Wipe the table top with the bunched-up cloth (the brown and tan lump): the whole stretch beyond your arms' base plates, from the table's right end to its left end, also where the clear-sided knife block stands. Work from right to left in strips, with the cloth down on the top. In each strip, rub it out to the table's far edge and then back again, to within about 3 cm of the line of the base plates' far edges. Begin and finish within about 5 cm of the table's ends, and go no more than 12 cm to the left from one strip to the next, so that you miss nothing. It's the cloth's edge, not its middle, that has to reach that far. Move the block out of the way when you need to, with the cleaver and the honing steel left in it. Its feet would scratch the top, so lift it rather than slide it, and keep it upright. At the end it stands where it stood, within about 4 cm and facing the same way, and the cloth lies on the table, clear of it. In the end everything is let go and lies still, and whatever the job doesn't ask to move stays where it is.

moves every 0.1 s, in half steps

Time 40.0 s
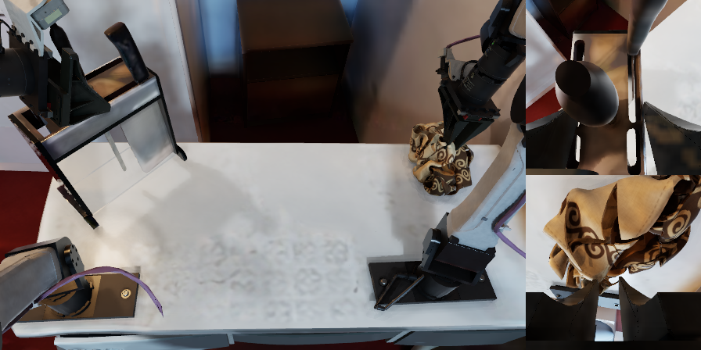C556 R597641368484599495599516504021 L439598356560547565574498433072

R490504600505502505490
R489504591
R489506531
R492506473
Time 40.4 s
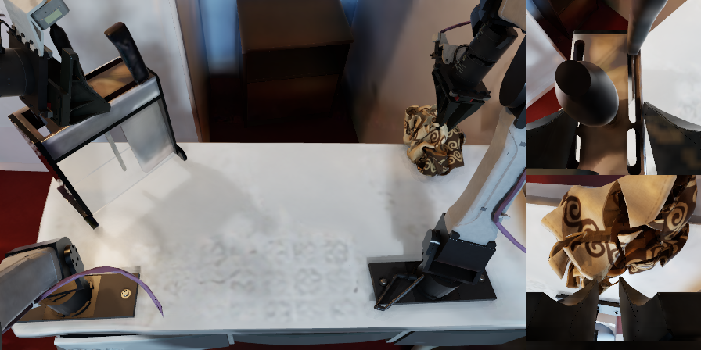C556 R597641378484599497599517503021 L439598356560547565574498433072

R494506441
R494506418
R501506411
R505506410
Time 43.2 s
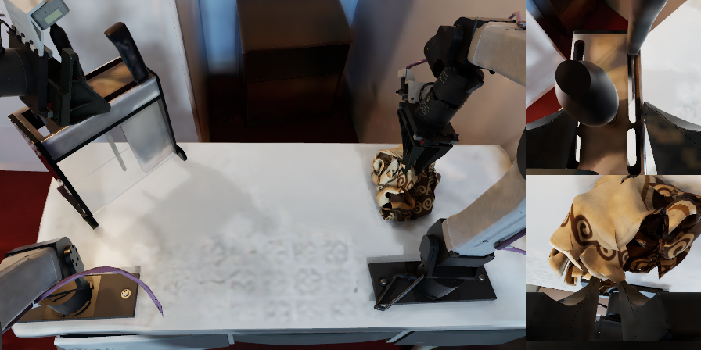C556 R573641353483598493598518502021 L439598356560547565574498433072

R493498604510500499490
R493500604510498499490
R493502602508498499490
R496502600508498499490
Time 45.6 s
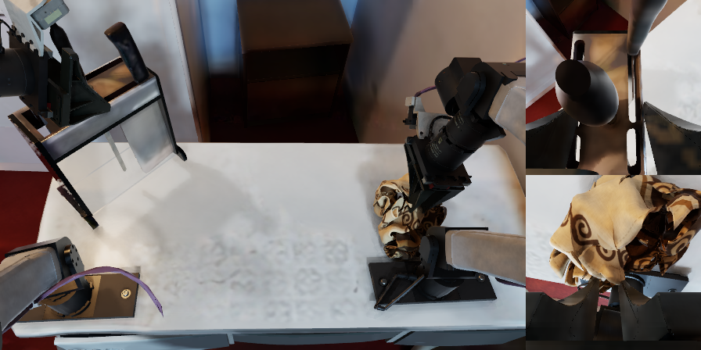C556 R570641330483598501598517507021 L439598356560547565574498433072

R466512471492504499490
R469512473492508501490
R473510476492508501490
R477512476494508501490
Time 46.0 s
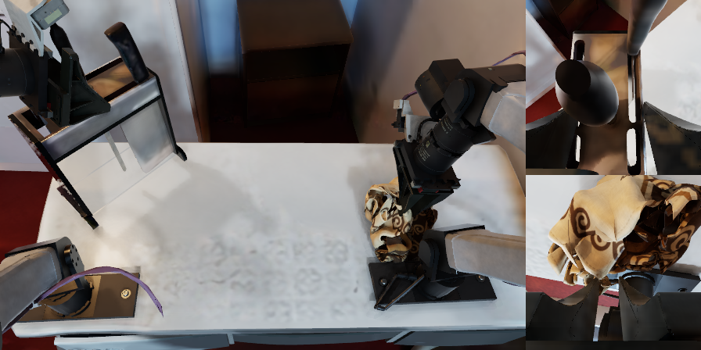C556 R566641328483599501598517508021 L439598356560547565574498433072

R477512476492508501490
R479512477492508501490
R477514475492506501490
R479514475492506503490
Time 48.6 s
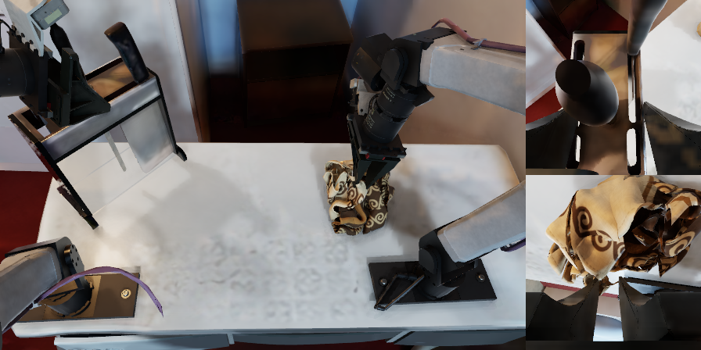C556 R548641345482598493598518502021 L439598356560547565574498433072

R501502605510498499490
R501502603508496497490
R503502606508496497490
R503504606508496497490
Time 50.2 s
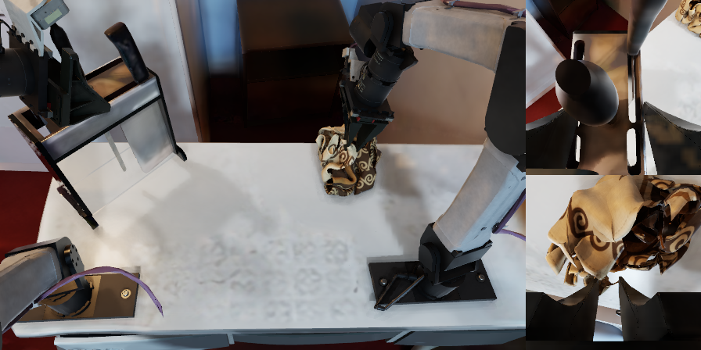C556 R547640362480598496598520505021 L439598356560547565574498433072

R515508413501504492490
R513508423503504494490
R513510425503504494490
R511510423503504494490
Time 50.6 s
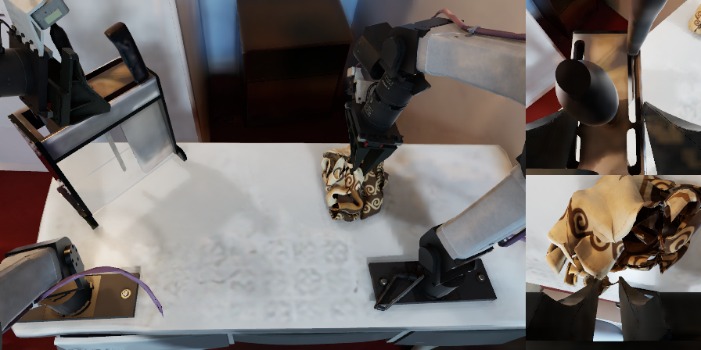C556 R548641348480598496598520505021 L439598356560547565574498433072

R511510423503504492490
R509510421503506492490
R510512419501506492490
R511512421499508492490
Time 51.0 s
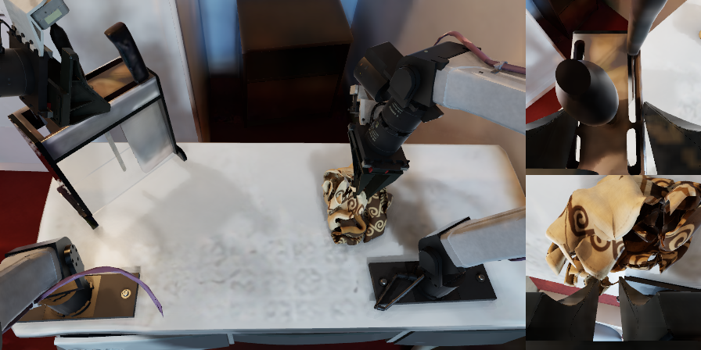C556 R547640335479598498597521508021 L439598356560547565574498433072

R490514428497508492490
R469512435499508492490
R464512444497510492490
R451512465497516493490
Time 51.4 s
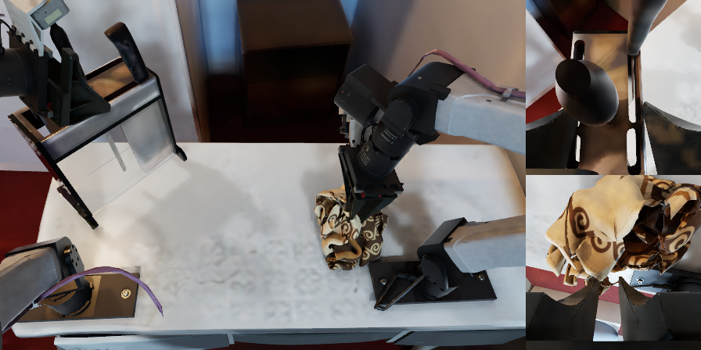C556 R542641325482598497598519511021 L439598356560547565574498433072

R438512485499516494490
R426510491496516497490
R426506520498516498490
R430504549500514500490
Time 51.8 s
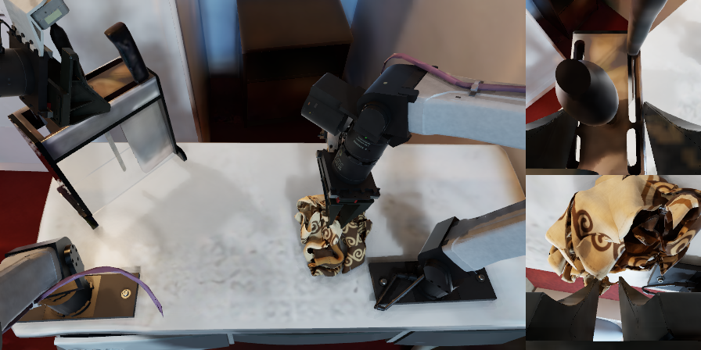C556 R532641323484599495598516507021 L439598356560547565574498433072

R439502560504510501490
R461500577506506501490
R481500588508506499490
R492502598510504499490
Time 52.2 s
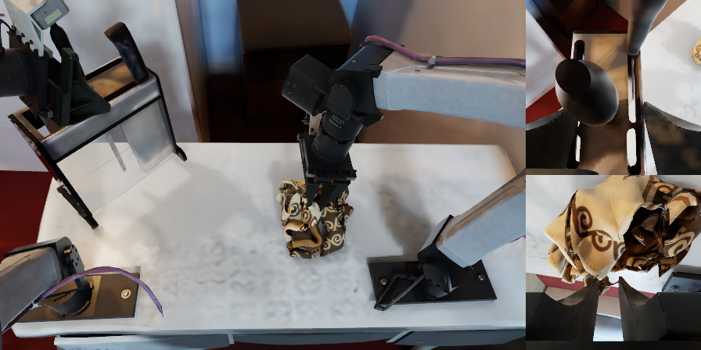C556 R526641333483598493599517502021 L439598356560547565574498433072

R496504600510498499490
R495504604510496499490
R498506601510496499490
R500506601510496497490
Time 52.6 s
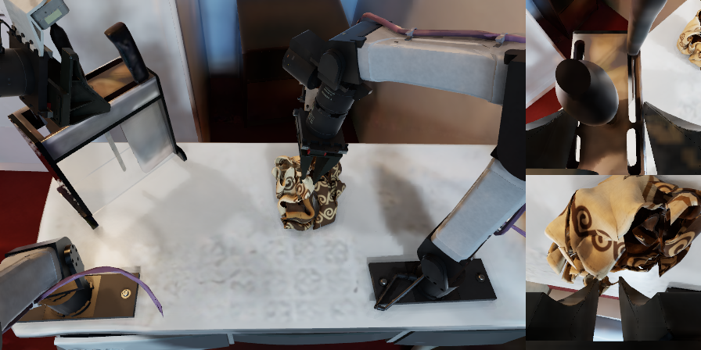C556 R524641347482598494598518501021 L439598356560547565574498433072

R502506601508496497490
R504508600509496495490
R506508600509496495490
R508508600509496495490
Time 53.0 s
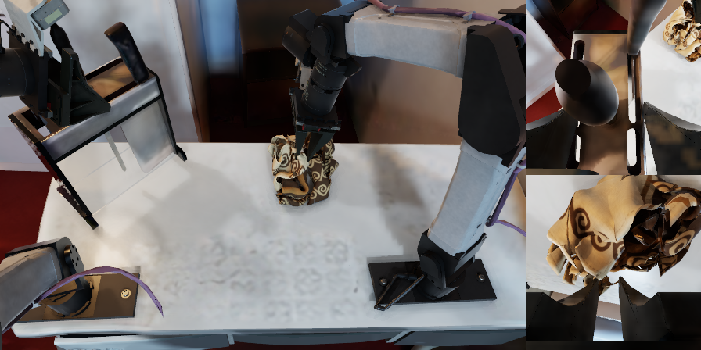C556 R522641360481598494598520502021 L439598356560547565574498433072

R508510598509496495490
R509512578509496493490
R510512568507496493490
R511512562507496493490
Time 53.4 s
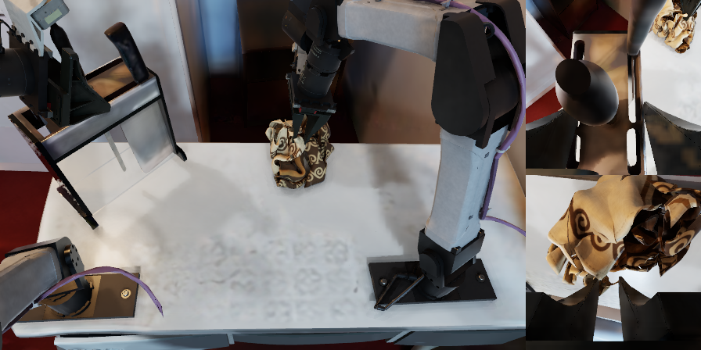C556 R522641370480598494598520503021 L439598356560547565574498433072

R511512562507498493490
R512514556507498493490
R513514548507498493490
R514514544507498493490
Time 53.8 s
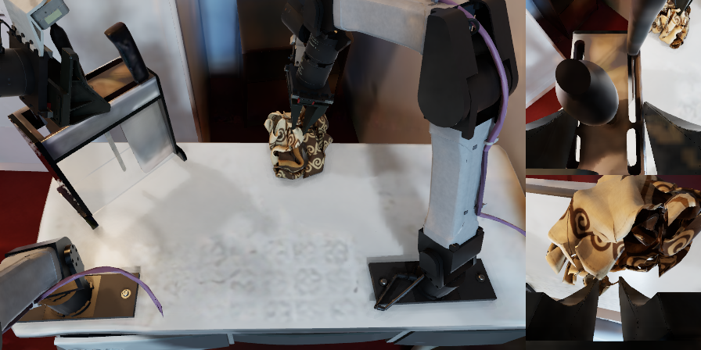C556 R521641375480598494598520503021 L439598356560547565574498433072

R514514542507500493490
R514514542507500493490
R514514542507500493490
R513516538507500493490
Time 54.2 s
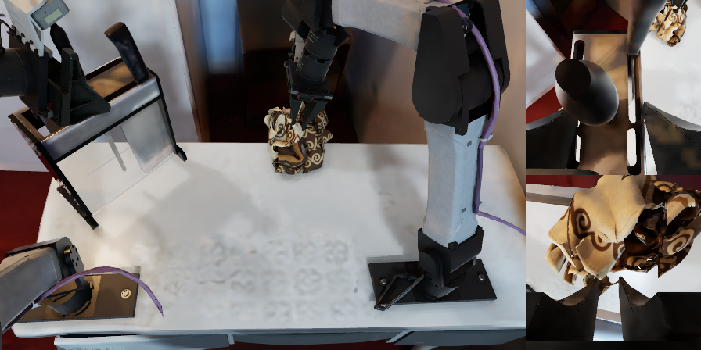C556 R521641378480598494598520503021 L439598356560547565574498433072

R514516532507500493490
R514514528507500493490
R514516526505500493490
R514516526505500493490
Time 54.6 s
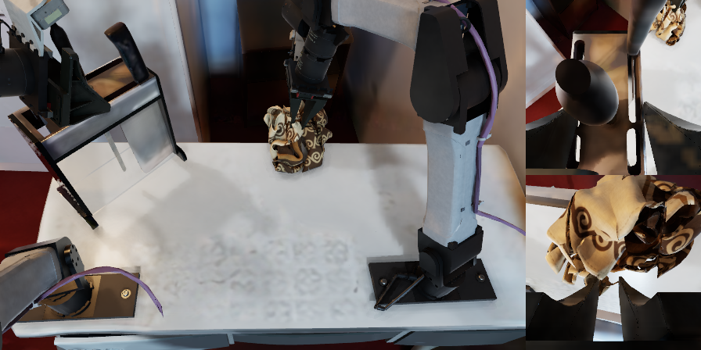C556 R521641379480598494598520503021 L439598356560547565574498433072

R500500500500500500490
R500500500
hold
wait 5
R510502473503500494490
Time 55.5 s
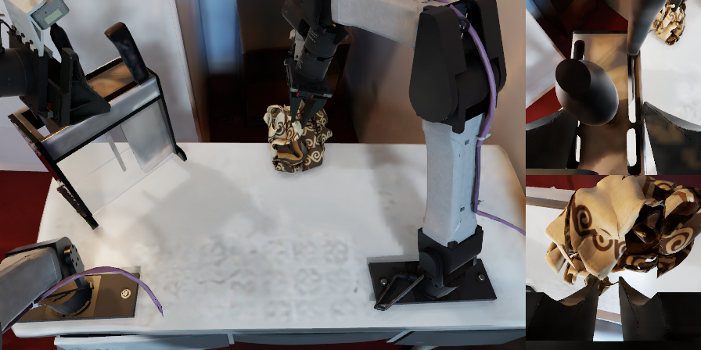C556 R521641379480598495598521503021 L439598356560547565574498433072

R520502444507498491490
R524502443505500491490
R521504426502500488490
R513506421501502492490
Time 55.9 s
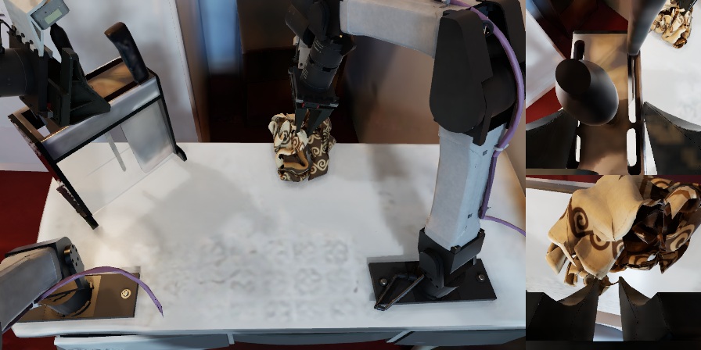C556 R524640371481598498598519505021 L439598356560547565574498433072

R512504405499504494490
R508506428499504496490
R508504430499506496490
R507504424501506496490
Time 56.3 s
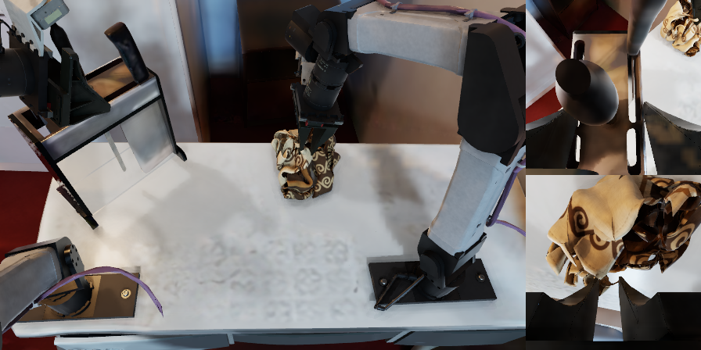C556 R525640360482598498598518506021 L439598356560547565574498433072

R509502408499506496490
R508504406498506498490
R507506408498508498490
R507506410498508498490
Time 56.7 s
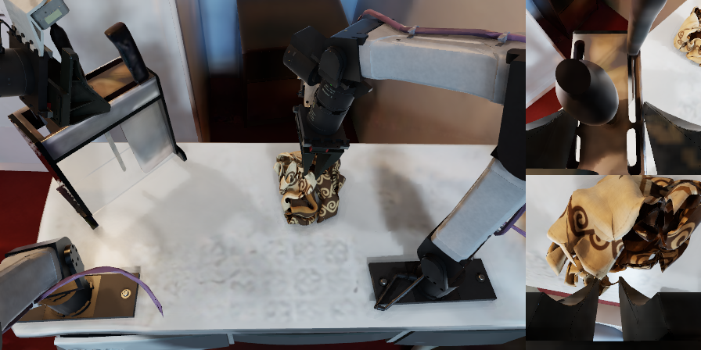C556 R525640346483599498598517507021 L439598356560547565574498433072

R505506410498508498490
R505504410498508498490
R507504412500508498490
R485504419500510500490
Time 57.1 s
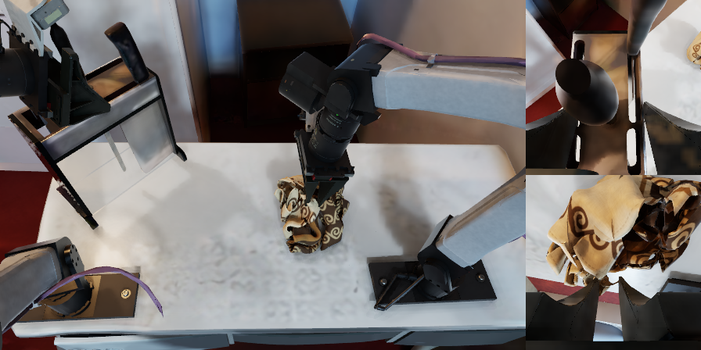C556 R525641331484599497598516508021 L439598356560547565574498433072

R464506426500510500490
R456506441500512500490
R443506463498512500490
R428504481498512500490
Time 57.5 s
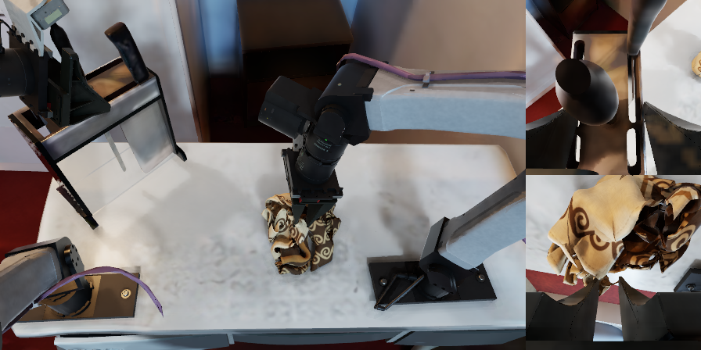C556 R518641323485599497598515508021 L439598356560547565574498433072

R416504492498512500490
R420502519500510500490
R427500546502510502490
R440500554504508503490
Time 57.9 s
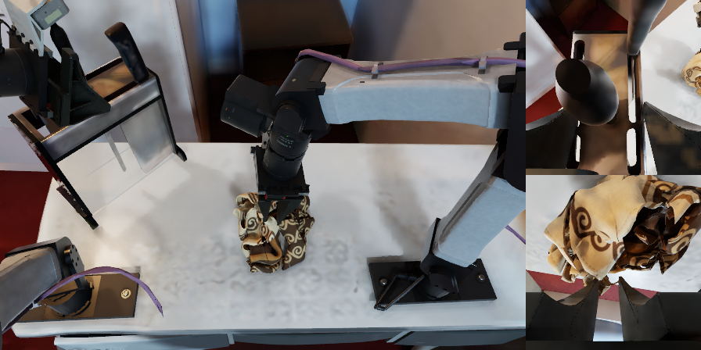C556 R506641325485599496599515506021 L439598356560547565574498433072

R464500568504506503490
R482502584
R493502592
R497502592
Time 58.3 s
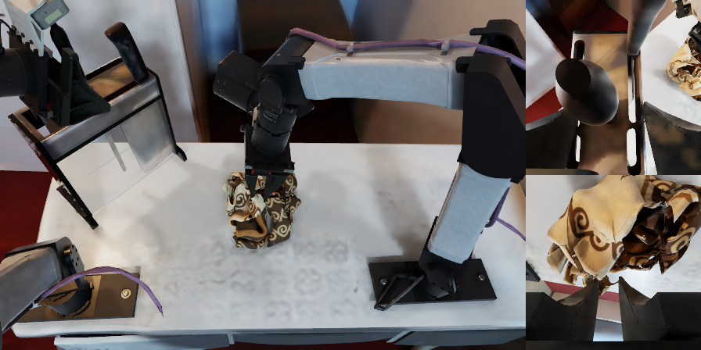C556 R501641337483598496598517502021 L439598356560547565574498433072

R499504591505496497490
R501504589505496497490
R501508591507496497490
R503508593507496497490
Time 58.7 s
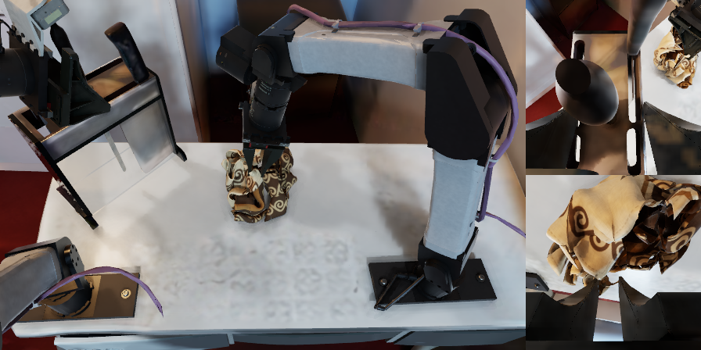C556 R500641351483598496598517502021 L439598356560547565574498433072

R503508591505496497490
R505510594505496497490
R502510597507496497490
R503510593507496497490
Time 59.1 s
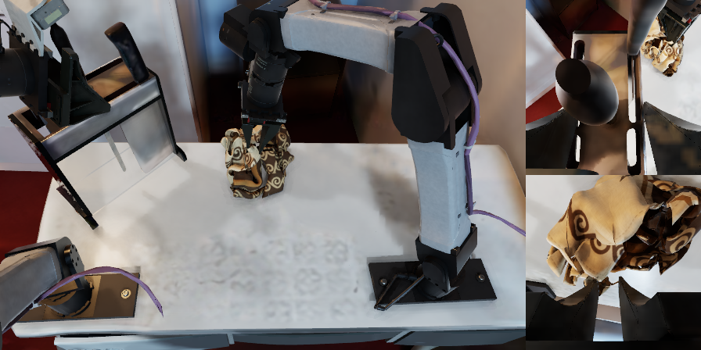C556 R499641364482598495598518502021 L439598356560547565574498433072

R504510596507496497490
R506510598507496497490
R507510592507496497490
R507512533507496497490
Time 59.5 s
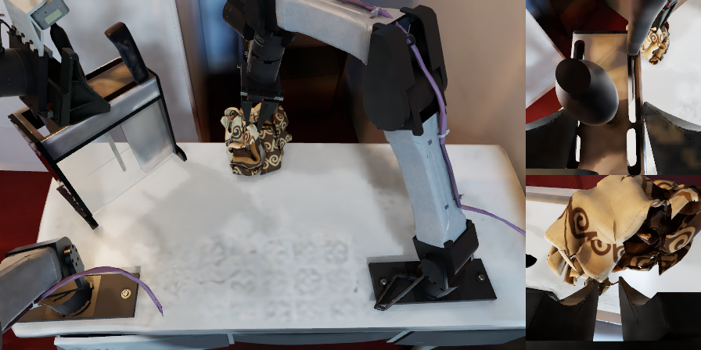C556 R499641377482598495598518503021 L439598356560547565574498433072

R510512475505496495490
R512512445503498494490
R515510423501500492490
R514512405497500490490
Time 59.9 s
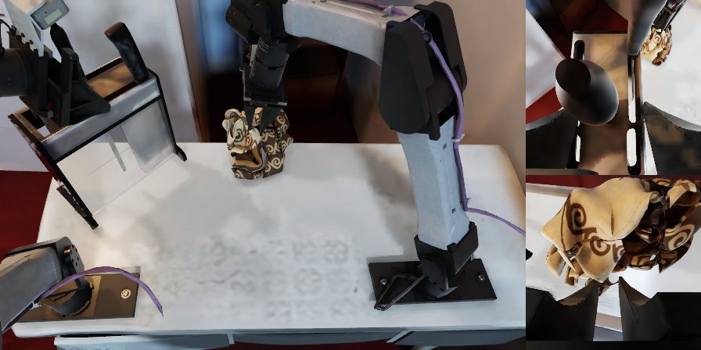C556 R500640372480598499598520505021 L439598356560547565574498433072

R512512401495502491490
R510512402497504493490
R510510402497506493490
R512510405495506493490
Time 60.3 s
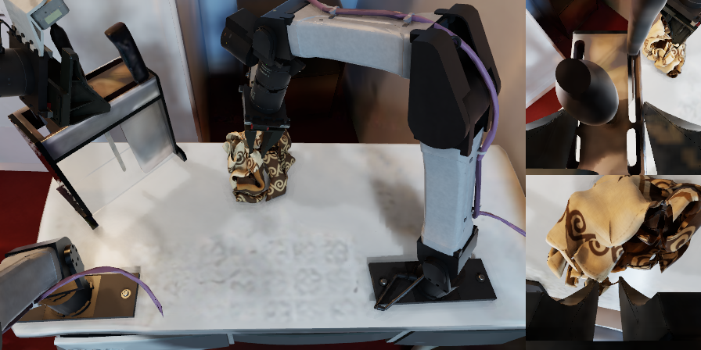C556 R500640358482598499598518507021 L439598356560547565574498433072

R510510404495506493490
R512508405497506495490
R511508407497506495490
R512508405497506495490
